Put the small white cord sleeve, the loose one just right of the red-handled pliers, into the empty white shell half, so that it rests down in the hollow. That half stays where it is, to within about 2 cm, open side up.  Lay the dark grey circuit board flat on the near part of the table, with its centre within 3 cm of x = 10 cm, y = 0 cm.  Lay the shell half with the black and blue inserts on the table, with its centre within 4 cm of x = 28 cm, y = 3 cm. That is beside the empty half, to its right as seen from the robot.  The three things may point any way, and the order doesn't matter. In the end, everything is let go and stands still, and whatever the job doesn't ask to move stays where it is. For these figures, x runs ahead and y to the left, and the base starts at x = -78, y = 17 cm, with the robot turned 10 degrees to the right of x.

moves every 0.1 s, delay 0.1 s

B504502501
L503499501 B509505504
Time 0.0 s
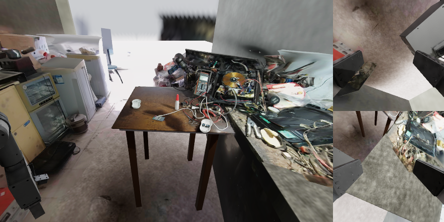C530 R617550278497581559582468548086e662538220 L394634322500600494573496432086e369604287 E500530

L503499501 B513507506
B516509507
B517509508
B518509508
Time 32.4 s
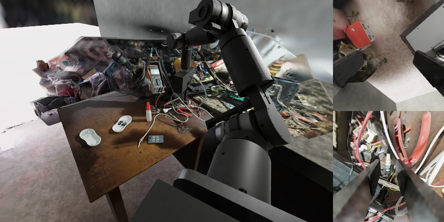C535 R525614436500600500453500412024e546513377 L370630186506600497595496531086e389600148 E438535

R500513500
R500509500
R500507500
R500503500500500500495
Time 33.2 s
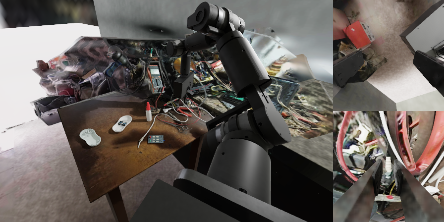C535 R525619437500600500453500412016e546515378 L370630186506600497595496531086e389600148 E438535

R500500500500500500494
R500500500500500500495
R500500500500500500495
hold
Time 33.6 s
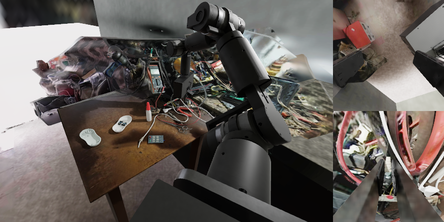C535 R525619437500600500453500412010e546515378 L370630186506600497595496531086e389600148 E438535

hold
R500494500500500500507
R500487500
R500475499
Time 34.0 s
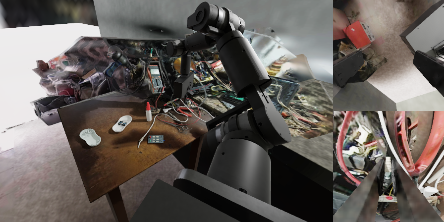C535 R525617436500600499453499412010e546514378 L370630186506600497595496531086e389600148 E438535

R499464500
R500470501
R500480500
R500491499
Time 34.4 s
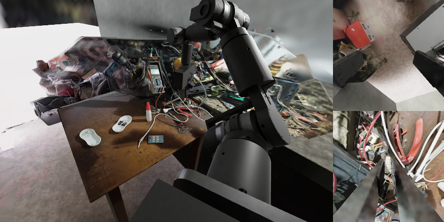C535 R525606436501600499453500412010e547512376 L370630186506600497595496531086e389600148 E438535

R499498500
hold
hold
R496496497
R491493494
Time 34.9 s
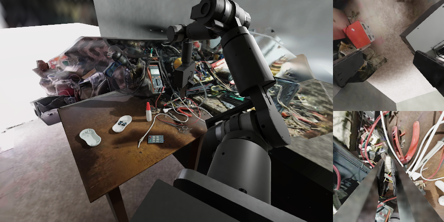C535 R524604436500600500453500412010e546510374 L370630186506600497595496531086e389600148 E438535

R480486487500502500500
R471481481
R459476474500503500500
R452473469500504500500
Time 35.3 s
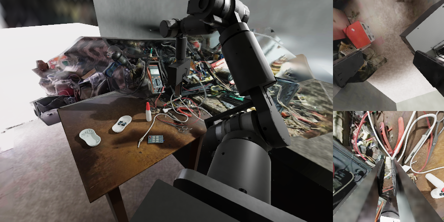C535 R516598430501600500450500413010e542507371 L370630186506600497595496531086e389600148 E438535

R448476466500503501500
R447480465500504501500
R445487464500504501500
R444492463501504501500
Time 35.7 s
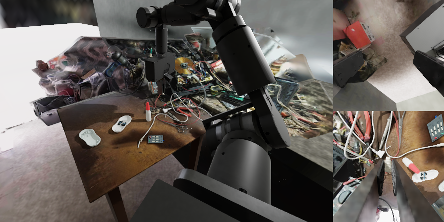C535 R490588414499600500443499418010e530501361 L370630186506600497595496531086e389600148 E438535

R444496463501504501500
R444498463501504501500
R444501463500505501500
R444501463500505501500
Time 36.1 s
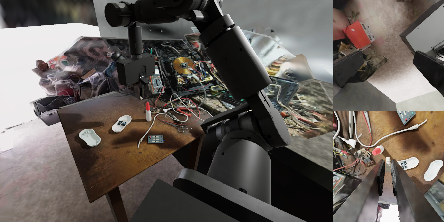C535 R466587399497600501437499422010e517500353 L370630186506600497595496531086e389600148 E438535

R445505463500504502500
R446509463501504502500
R451515467
R456519469
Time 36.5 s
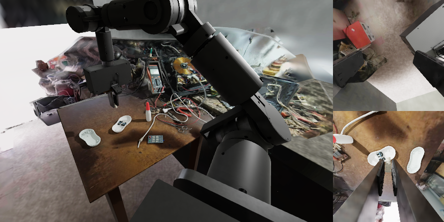C535 R444590385495600503433499426010e503506346 L370630186506600497595496531086e389600148 E438535

R460526472
R461531473
R468533477
R473532481
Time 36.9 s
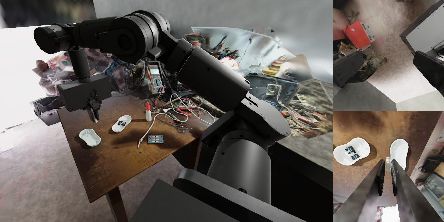C535 R428602374495600502433498426010e492514342 L370630186506600497595496531086e389600148 E438535

R485525490
R496519496
R500509499
Re501502505
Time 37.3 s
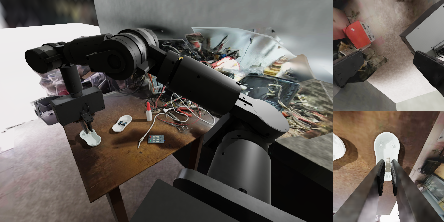C535 R424609371495600502433499426010e487520342 L370630186506600497595496531086e389600148 E438535

Re501502505
hold
hold
hold
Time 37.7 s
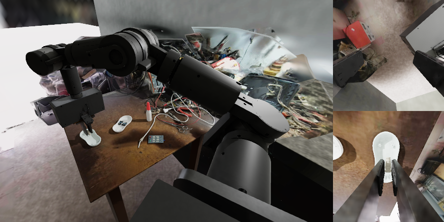C535 R423610371495600502433498425010e487520342 L370630186506600497595496531086e389600148 E438535

R500505502500501500500
R501511503500502499500
R501517503
R500520502
R500516501
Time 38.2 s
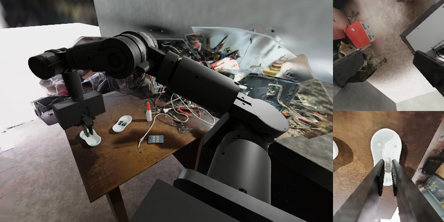C535 R423614371496600502432498427010e487522343 L370630186506600497595496531086e389600148 E438535

R500511500
R500505500
Re502501505
Re502501505
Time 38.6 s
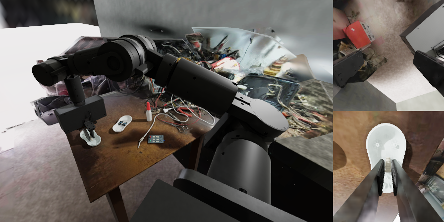C535 R423619372496600502432499427010e486523344 L370630186506600497595496531086e389600148 E438535

hold
R500500500500500500514
R500500500500500500506
hold
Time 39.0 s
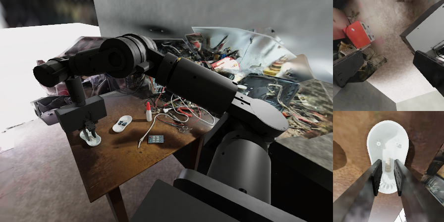C535 R423619372496600502432499427019e486524345 L370630186506600497595496531086e389600148 E438535

hold
hold
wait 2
R500493500
R500486499
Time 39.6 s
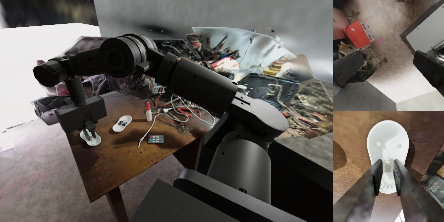C535 R424618372497600502432499427017e487523345 L370630186506600497595496531086e389600148 E438535

R501470499500500500512
R503457499500500500512
R519450492499500499534
R534449485499500498530
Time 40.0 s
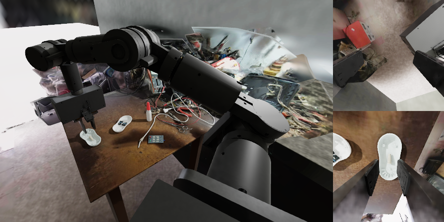C535 R427602371498600502431500427049e492516343 L370630186506600497595496531086e389600148 E438535

R539460483499500498530
R539474483499500498521e537465494
R528484488499500499513e528478499
R516489493500499500506
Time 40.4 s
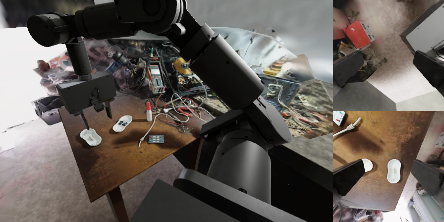C535 R443590364501600500432500427083e503503340 L370630186506600497595496531086e389600148 E438535

R507495497
R502499499
hold
hold
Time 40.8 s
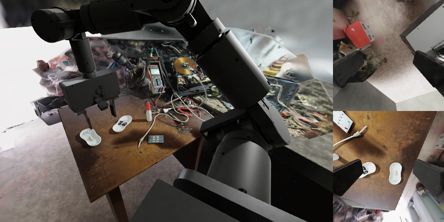C535 R445589363501600500432501427085e506501339 L370630186506600497595496531086e389600148 E438535

hold
hold
hold
hold
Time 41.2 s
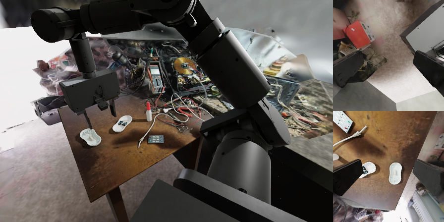C535 R445589363501600500432501427085e506501339 L370630186506600497595496531086e389600148 E438535

hold
hold
hold
hold
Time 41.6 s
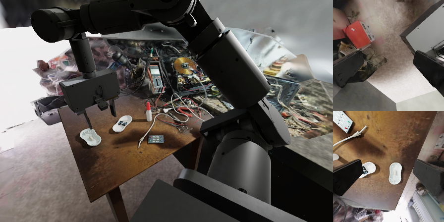C535 R445589363501600500432501427085e506501339 L370630186506600497595496531086e389600148 E438535

hold
hold
hold
hold
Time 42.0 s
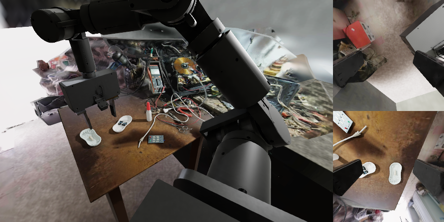C535 R445589363501600500432501427085e506501339 L370630186506600497595496531086e389600148 E438535

done
